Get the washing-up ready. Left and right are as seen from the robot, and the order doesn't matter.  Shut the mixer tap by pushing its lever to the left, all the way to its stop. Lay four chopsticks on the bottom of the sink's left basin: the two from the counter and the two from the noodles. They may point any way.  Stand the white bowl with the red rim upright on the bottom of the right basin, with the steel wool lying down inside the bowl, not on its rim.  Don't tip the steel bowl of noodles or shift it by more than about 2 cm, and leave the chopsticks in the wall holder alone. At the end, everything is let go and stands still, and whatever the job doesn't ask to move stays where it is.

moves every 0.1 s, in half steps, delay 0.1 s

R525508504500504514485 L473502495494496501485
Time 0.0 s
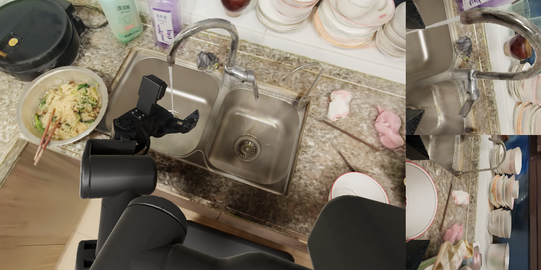C568 R607662268517528594598500482108e577608133 L489661342546556569583502444108e453652225

R550516505501508528484 L443504490490492502485
R579520508502510536471e570526504 L410500488487486506474
R594524512501512542478e594526506 L395502482483482507481
R585524509493510540478 L385500482481482507474
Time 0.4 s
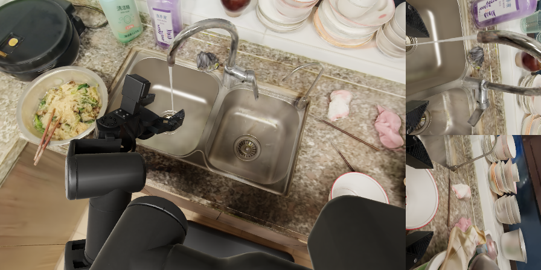C568 R621668269515532593592529475081e584611134 L474662338539564566587498451083e448650227

R574518507489510539487 L381502481481482507482
R549508499481508528490 L375504482481480507474
R528504495471506521495e576482505 L376506479479480506482
R500498490464502517494e587472507 L374508480483482507481
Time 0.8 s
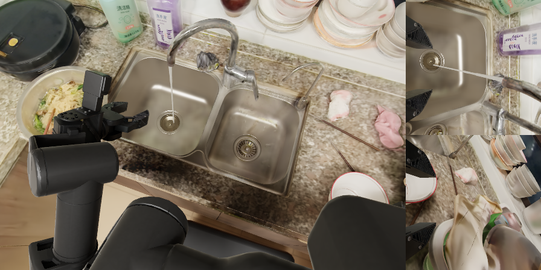C568 R631672268512550586579547461067e598612135 L450663334529574561592495462055e438645229

R495494493476498504500 L427504489485486507489
R488492492476496504500 L429504488483484505494e511518551
R481502483462500513500 L413514489476482504500e494504556
R481492487459498511500 L378520487470476505500e466478547
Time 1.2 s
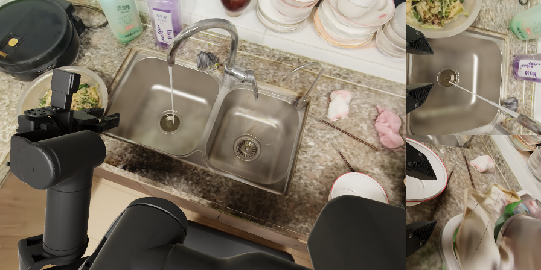C568 R628673265508570571575543449063e614608139 L433664331520581555596496471045e434642233

R484492489459496511494 L366524489471476507500e447460536
R486494488459496511494 L371520493475478508500
R488498488459498511493 L381520491477478506500
R486500490461498511495 L379518491477478506500
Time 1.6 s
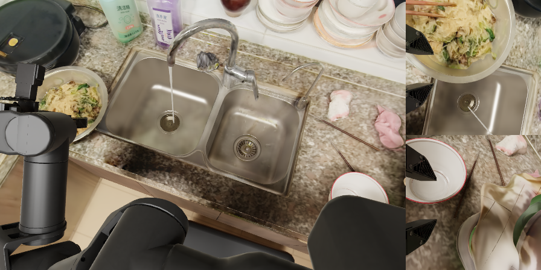C568 R623673260498589545571533437058e635604150 L407669329509591541599496487045e425635240

R489508494469498508500 L387522494477480506500
R492514499475500507500 L395524494479482508500
R492522499483500505500 L423532500485488505500
R497524505492498501500 L446538506490492502500e493486528
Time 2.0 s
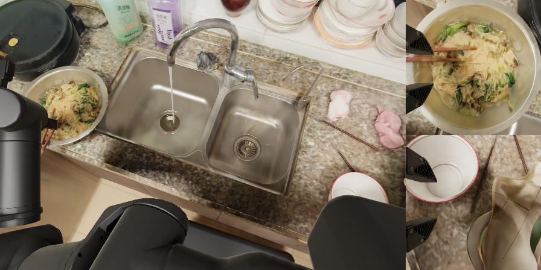C568 R621676260493596527569524432055e648599163 L385676328500596527600500500045e420629248

R496514503 L473540511496494501500e499496518
R500504500 L488534510
L499522506
L502508502
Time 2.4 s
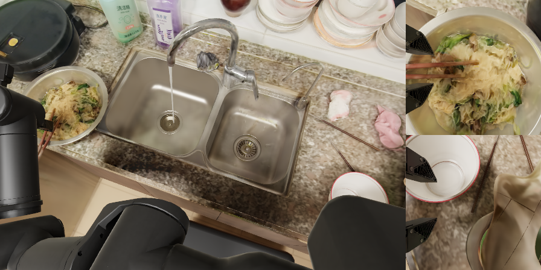C568 R621677260493596526570524432055e650598165 L382681329499597526600500502045e420629250

hold
hold
R499512504 L503514506
R497526507 L505530507
R495536507 L508540509
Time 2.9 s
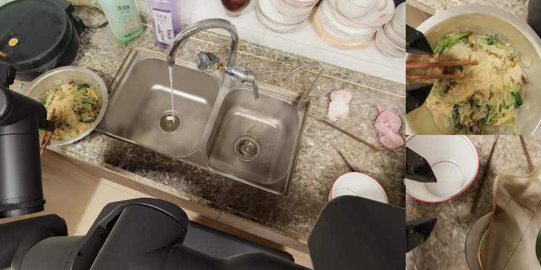C568 R621680261493596527569524432055e651597167 L382684330499596526600501502045e422630251

R495538509 L504538509
R495536507 L503522508
R495532507 L503508504
R496518503500500500460 L500500502500500500460
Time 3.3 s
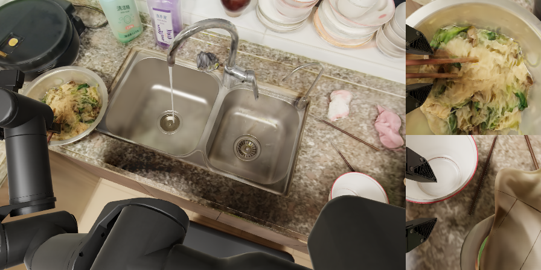C568 R620687263493596527569524432055e653596171 L383689331499596526600500502045e424633253

R500506500500500500460 L500500500500500500460
R500502500500500500460 L500500500500500500466
R500502500500500500473 L500500500500500500486
R500500500500500500485 L500500500500500500491
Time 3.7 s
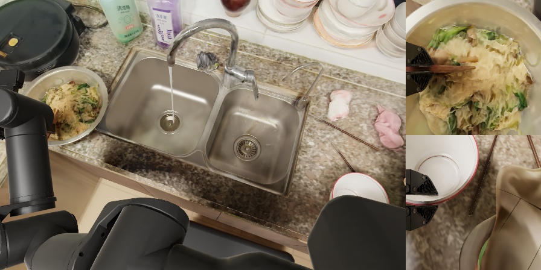C568 R620688263493596527569524432008e654595173 L383689331499597526600500502009e424633253

R500500500500500500493 L500500500500500500492
R500500500500500500493 L500500500500500500492
R500500500500500500493
R496488501 L504482497500502500492
R491478504 L505466495
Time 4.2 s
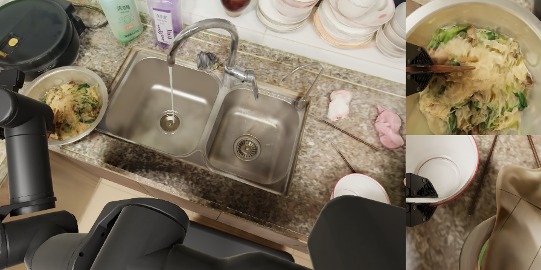C568 R620687262493596526569524432008e654595173 L383688331500597526600500502009e424633252

R474464513 L515440503510514500492
R463456519 L528424511518524499492
R457458522 L535426514520526496492
R459464520 L535434516520528496492
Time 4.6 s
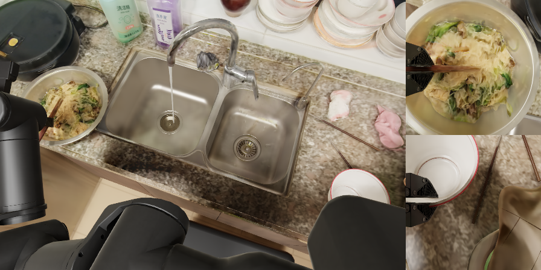C568 R614680266493596527569524431008e656594176 L389675333506593535599498488009e422631247

R475480510 L520464509512516500492
R490494502 L504490501e494492487
Le492490491
L495496497
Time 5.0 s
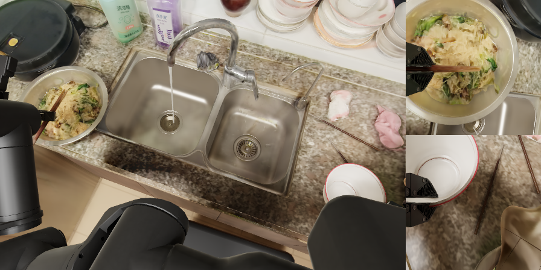C568 R611677267493596527569524432008e657592180 L392670334509591539598499481009e421631244

L498496498
L498498500
hold
hold
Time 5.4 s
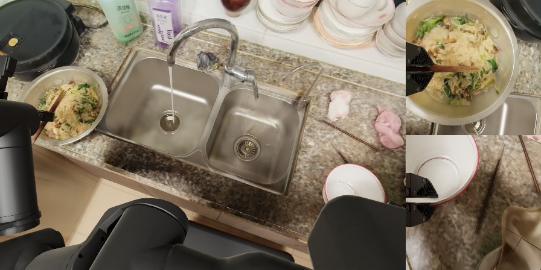C568 R611677267493596527569524432008e658591181 L392670334509591539598499481009e421630244

hold
R477498520500502500493 L525504514502502500492
R454498539500504500493 L550510528504504499492
R428496553498502500493 L581520543504506497492
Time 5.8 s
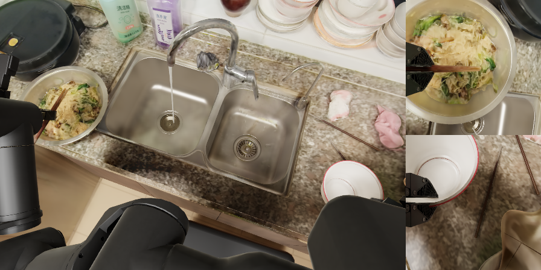C568 R607677271493596528567525430008e659586194 L396671337509591541598500479009e422632246

R415498560498504498493 L597524552504506497492
R405498572500502498493 L608524558504508499492
R395498572500502500493 L612524559506508499492
R396496579500506500493 L614524561506510497492
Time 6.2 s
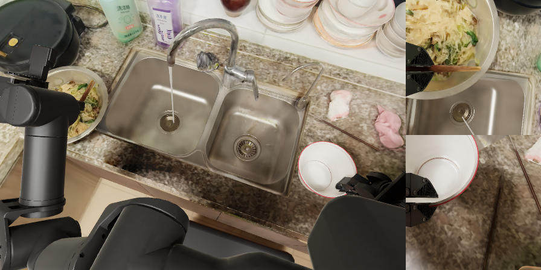C568 R590676285496596527562523425008e655577231 L415675348510590543597500476009e428636253

R392496580500506502493e433564624 L614524561506510497492
R394498580502506502493e429576602 L612522561506508497492
R393506574499508504493 L614522561504508497492
R406524567499506504493 L608528560504508497492
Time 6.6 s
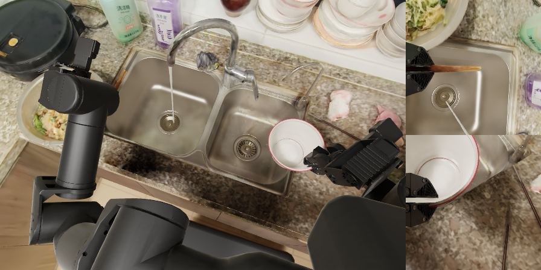C568 R570676301498596527558523422008e641588254 L436680360513588546596501471009e438643262

R423540560500508502493e428574553 L607538556505508495492
R445574542500508500493e440594529 L583558546504506497492
R452600529498508502493 L566574537
R471614517496506503493 L543598527502502498492
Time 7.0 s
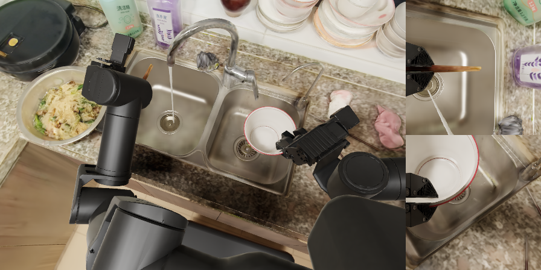C568 R557691313498596528553525419008e626603264 L454694371516586548594502467009e455650267

R479614518 L532612521e579530490
R490612514e465580486 L521624513e564520493
R493608516e466578480 L519622515
R494608511 L517620513
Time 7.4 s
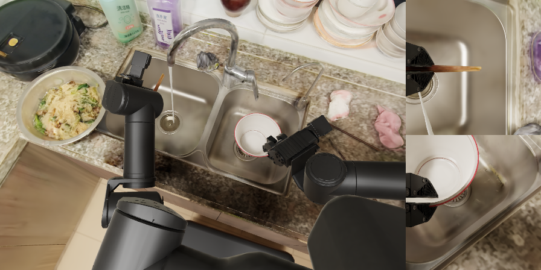C568 R555713317498596528553524419008e619616263 L457718376516586549594502466009e466653268

R493602516 L519618513
R496590513 L517608515
R499580506 L515600518499500496492e494482538
R496560503e471540483 L513580516e487480539
